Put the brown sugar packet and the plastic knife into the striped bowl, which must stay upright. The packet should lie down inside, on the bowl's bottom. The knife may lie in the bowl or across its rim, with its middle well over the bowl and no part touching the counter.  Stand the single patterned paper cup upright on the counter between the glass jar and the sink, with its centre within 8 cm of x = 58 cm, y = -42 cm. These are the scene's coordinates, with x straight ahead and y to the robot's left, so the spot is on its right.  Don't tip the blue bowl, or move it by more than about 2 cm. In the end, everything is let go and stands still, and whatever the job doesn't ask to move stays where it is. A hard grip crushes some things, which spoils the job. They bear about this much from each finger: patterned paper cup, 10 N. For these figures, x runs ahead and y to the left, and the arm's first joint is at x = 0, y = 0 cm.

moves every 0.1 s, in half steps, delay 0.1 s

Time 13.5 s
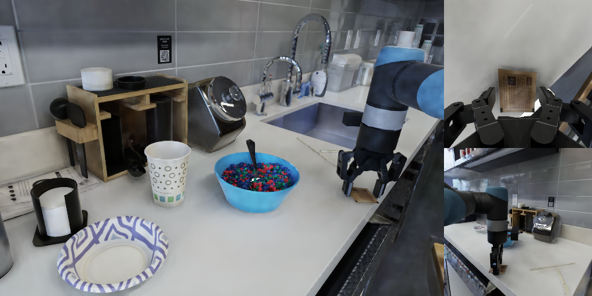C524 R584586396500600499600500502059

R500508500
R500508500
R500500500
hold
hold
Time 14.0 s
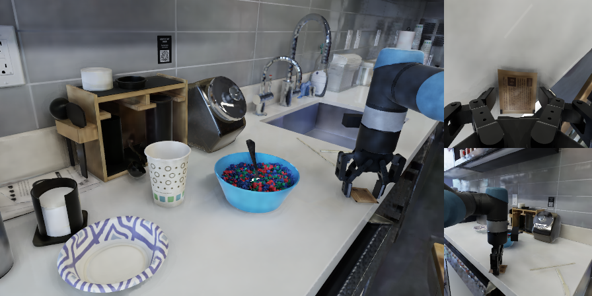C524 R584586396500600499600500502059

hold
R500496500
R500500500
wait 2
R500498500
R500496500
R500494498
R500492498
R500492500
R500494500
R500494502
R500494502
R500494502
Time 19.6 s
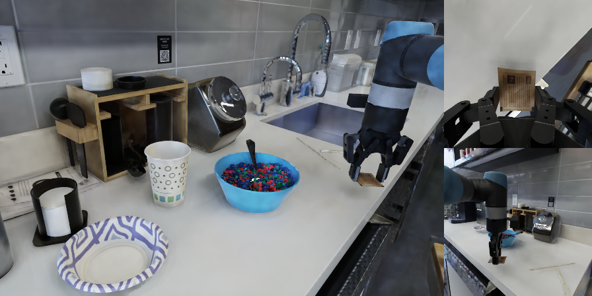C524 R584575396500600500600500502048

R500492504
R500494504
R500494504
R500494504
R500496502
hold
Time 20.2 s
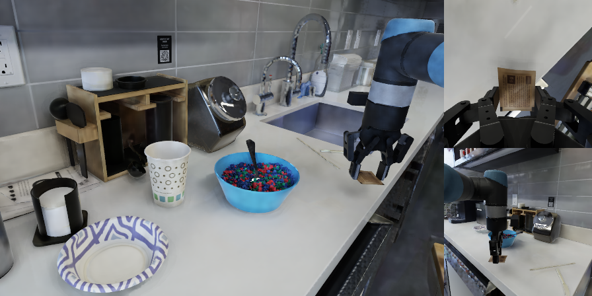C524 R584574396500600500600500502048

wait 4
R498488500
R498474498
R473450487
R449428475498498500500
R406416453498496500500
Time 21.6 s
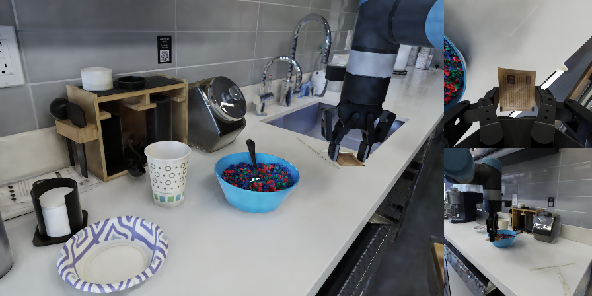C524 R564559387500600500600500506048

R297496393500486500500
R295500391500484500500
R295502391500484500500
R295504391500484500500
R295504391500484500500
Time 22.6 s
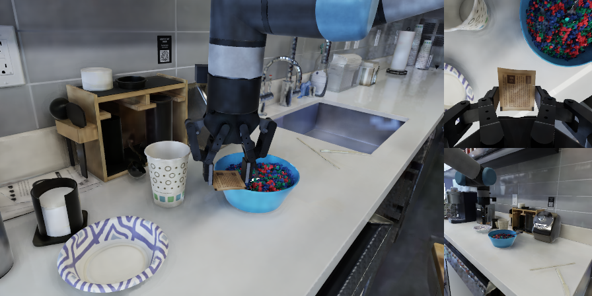C524 R503558356500600500597500523048

R307522396500488500500
R317532400500490500500
R350552416500492500500
R379568432
R420574454
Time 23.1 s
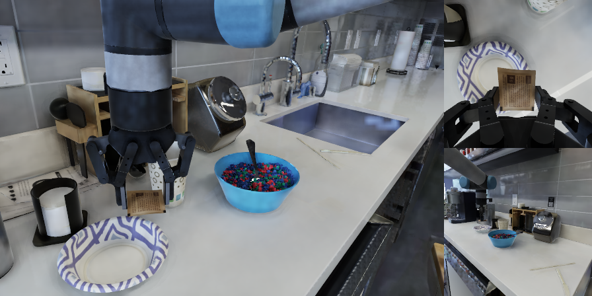C524 R475561342500600499596501529048

R450572469
R473558483
R487546489
R492530494
R496522496
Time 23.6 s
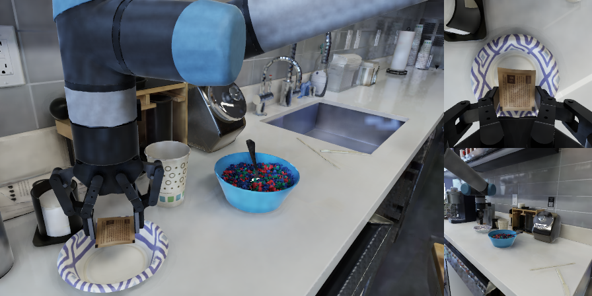C524 R467570337499600500595501530048

R498516496
R500512496
R502510496
R502508496
R502506496
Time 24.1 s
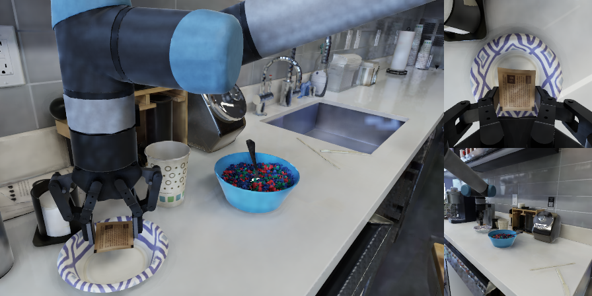C524 R467571337499600500595501530048

hold
hold
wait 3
R496508506
R493518510
R491540512
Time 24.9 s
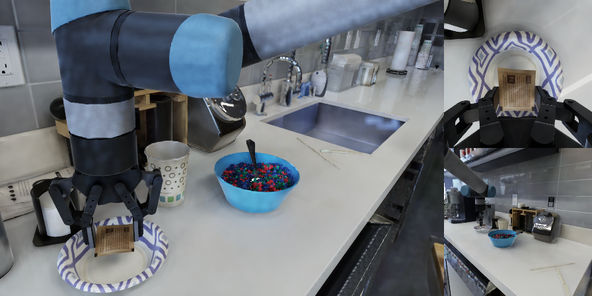C524 R467572337500600499595500530048

R491558512
R493560510
R496558508
R498544506
R500532504
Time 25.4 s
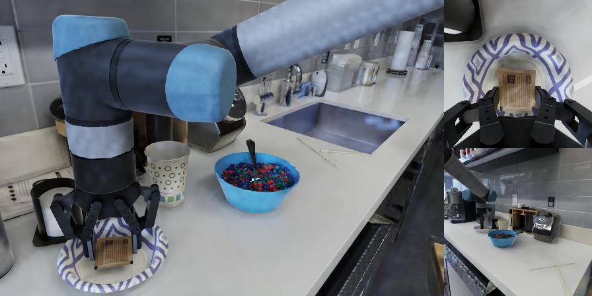C524 R466580338500600499595500530048

R500520504500500500509
R500514504500500500509
R500508504500500500509
R500504504500500500509
R502502502
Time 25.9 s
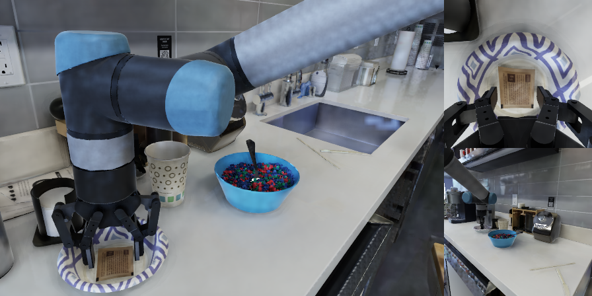C524 R466583338500600499595500530056

hold
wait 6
R498486500
R498476500
R500442502
R500410504
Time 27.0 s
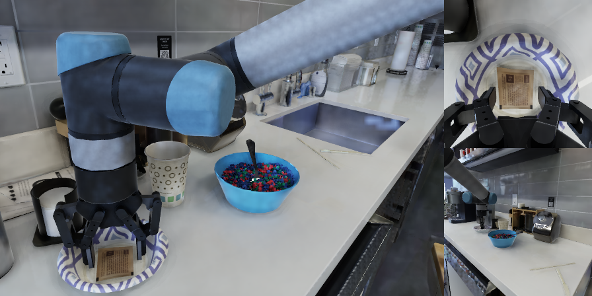C524 R466583338500600499595500530057

R515382525514496507500
R530364546527490513500
R546370570551482525528
R560382589568476532528
R569402600582472538528
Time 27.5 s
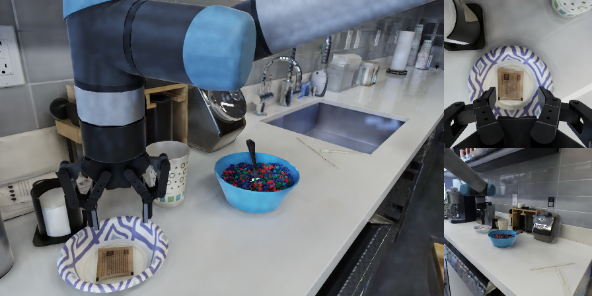C524 R469567343495599509594502533057

R575418606592470543528
R580436610592470543518
R586452613590472543500
R579472606574478534500
R571488598559482527500
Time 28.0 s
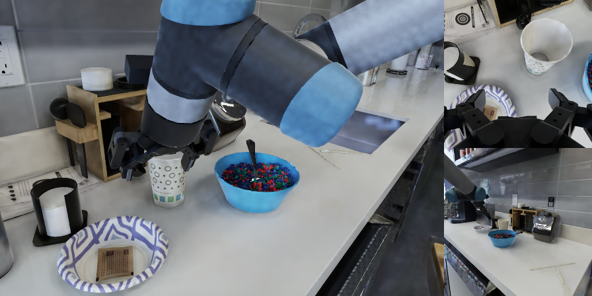C524 R479556359470582548587503549085

R548502579539490518500
R529512562523494511500
R512516543512498505500
R503516528506498502500
R499514518
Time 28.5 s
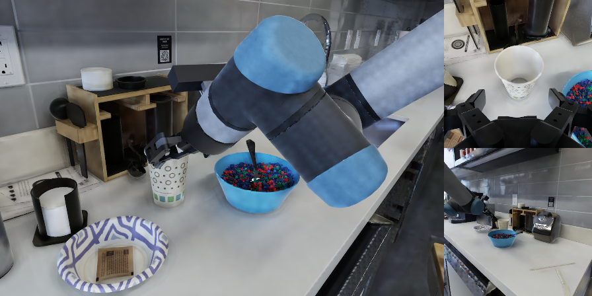C524 R486556371460568562584500555085

R497510510
R498506504
R500504502
hold
hold
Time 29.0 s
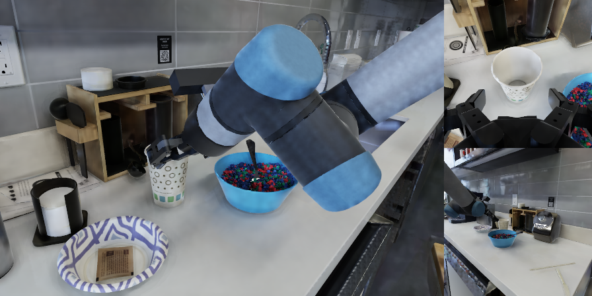C524 R486557372459567562584500555085

R494514508
R489524515
R478540531
R468552544
R461560554
R459562560
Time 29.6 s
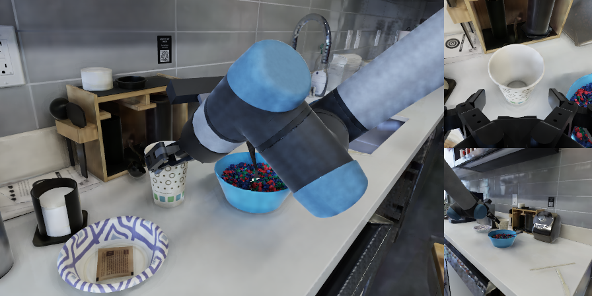C524 R484562375459567562583500555085

R463554552
R470542543
R478526529
R487514517
R491498510500500500491
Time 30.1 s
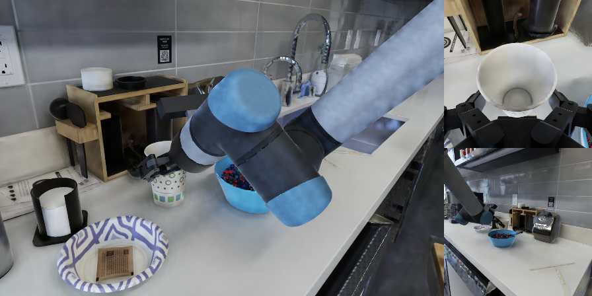C524 R479570382459567562583500555085

R496484506500500500491
R496468504500500500491
R496454502
R498430502
R498412502
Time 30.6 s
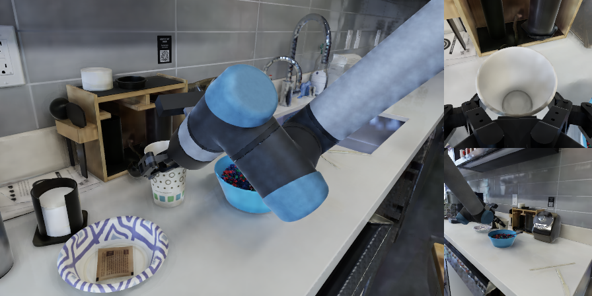C524 R478568383460568562583500555076

R498412502
R498418502
R498436500
R498452500
R498466500
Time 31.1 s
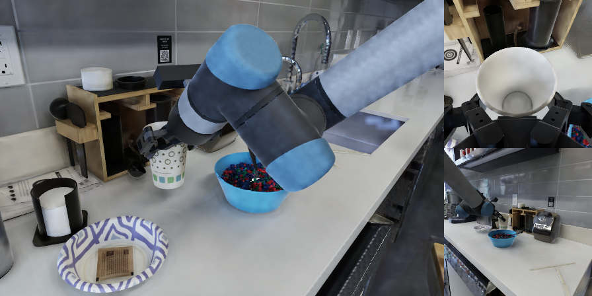C524 R478558383460568562583500555076

R498476500
R498482500
R498486500
R498488500
R498490500
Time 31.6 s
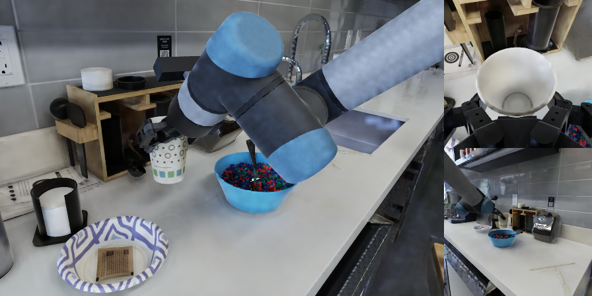C524 R478555383460568562583500555076

R498494500
hold
hold
hold
hold
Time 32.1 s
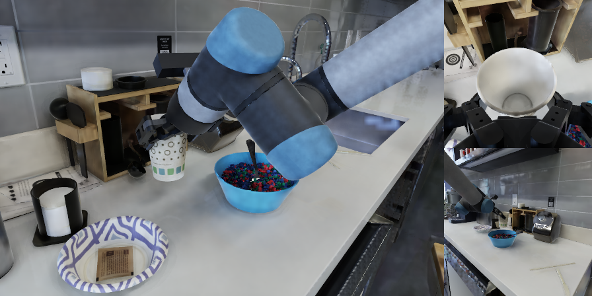C524 R478554384459567562583500555076

hold
R502488500
R504476502
R525460515
R547448528
R585440552
R618436574
R645438594
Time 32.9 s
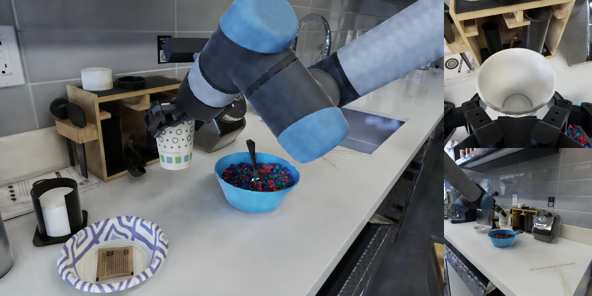C524 R483548387459567562584500555076

R661440606
R666450621500498500500
R665460633
R659474644500496500500
R652486656
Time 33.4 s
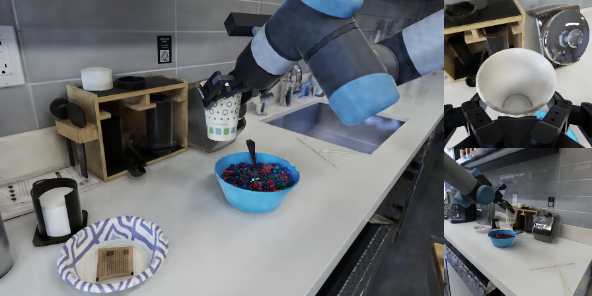C524 R506539404459567562583500555076

R642500665
R635510673500496498500
R625524679
R615534684
R600548689500496500500
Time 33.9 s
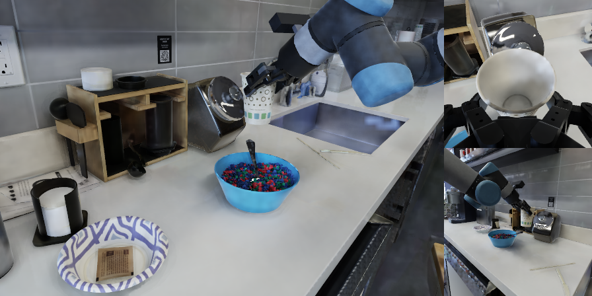C524 R526538429458567561582500557076

R588558695
R574570696
R562580697
R551584685500498500500
R543584670
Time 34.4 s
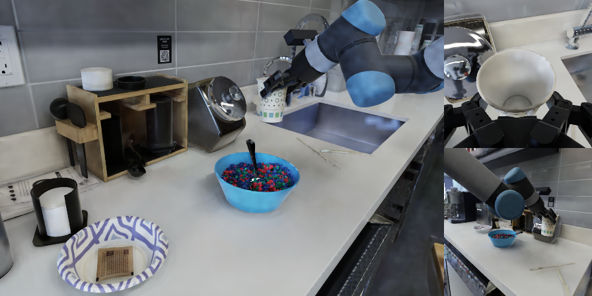C524 R539547457457567560582500558076

R533592632
R525600597
R517596561
R510590535
R505576518
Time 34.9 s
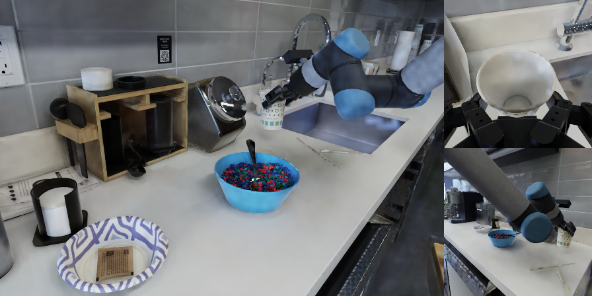C524 R543560476457567560581500558076

R504566508
R502552504
R502540500
R502530500498498500509
R502522498498498500509
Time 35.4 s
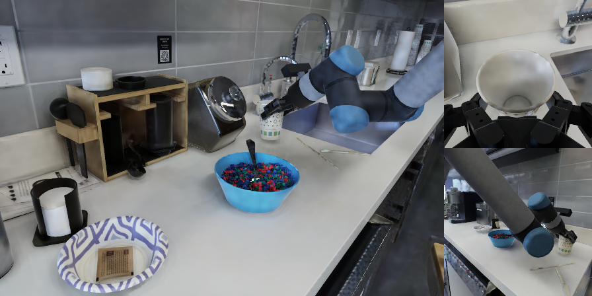C524 R543568478457567561581500558076

R504516498498498500509
R504512498498500500509
R504510498
R502510498
R502510498
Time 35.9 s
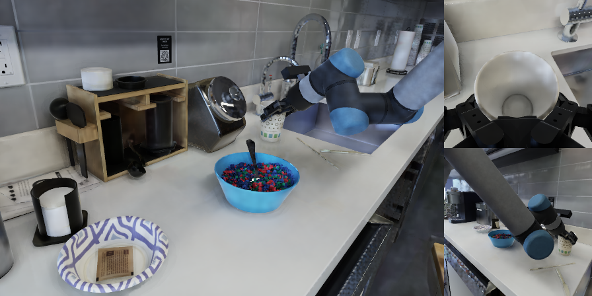C524 R543569478456567560581500559085

R502508500
R502504500
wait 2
R507494490
R513486483
R530458459
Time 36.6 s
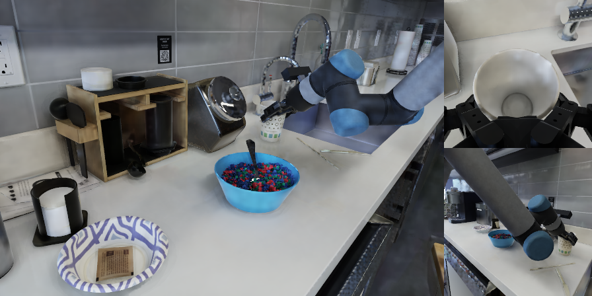C524 R544570478456567560581500559085

R545430438
R564408421500496498500
R579396410498492494500
R600414421489472477500
R618434434482454461500
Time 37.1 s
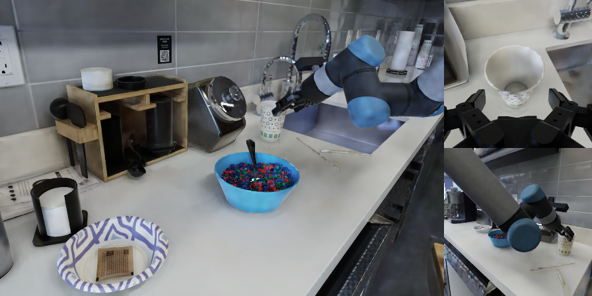C524 R551561469457568559580500560085

R625464450473436445460
R626486460467424436460
R620504468465418432460
R616514472464414430490
R613526476462412428460
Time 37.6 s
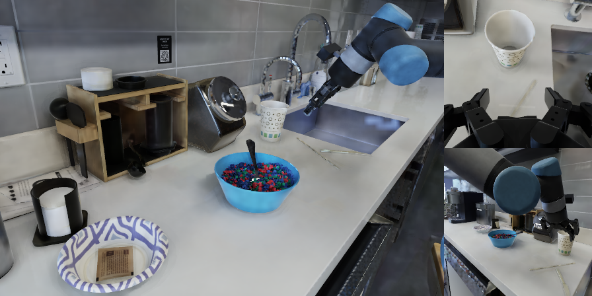C524 R569557462464587535556491582068

R613536478462412428462
R611558480464418430475
R611578482465422436478
R587590486474444453485
R563598491484462469500
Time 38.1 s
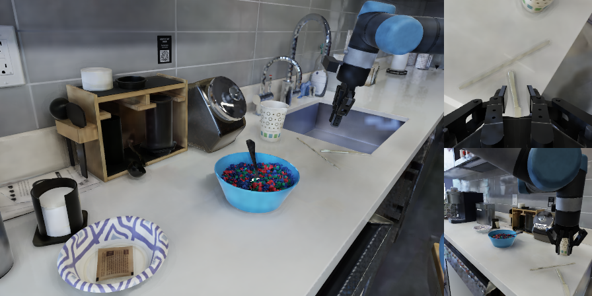C524 R587565458490599506513496599025

R538588494491478484500
R520576497496488492500
R510554499498494496500
R504538500
R502522500
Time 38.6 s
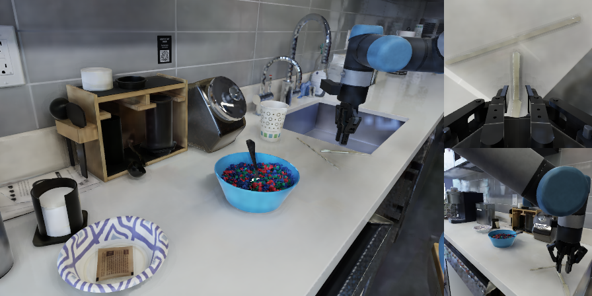C524 R593578457500600499500501600023

R500512500
R500504500
hold
hold
hold
